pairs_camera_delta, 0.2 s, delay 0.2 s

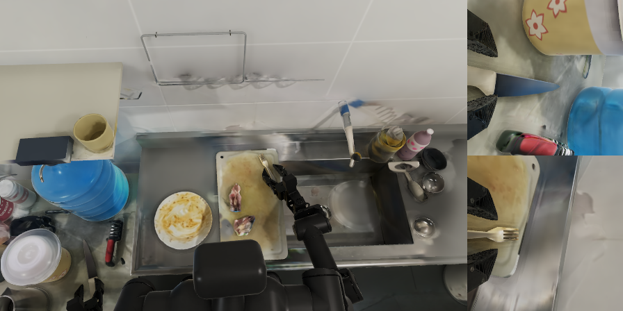R 158 56 1444, -39 -60 69, 90 -39 17, 41. L -612 539 1379, -38 -44 81, 89 -42 19, 52. Camera 1513, 0 -39 -92

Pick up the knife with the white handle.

R: position x=+2 y=+2 z=+3 rotation rx=-0.1 ry=+0.2 rz=+0.3 grip=+1 | L: position x=+3 y=+4 z=+8 rotation rx=+0.9 ry=-0.4 rz=-0.2 grip=-1
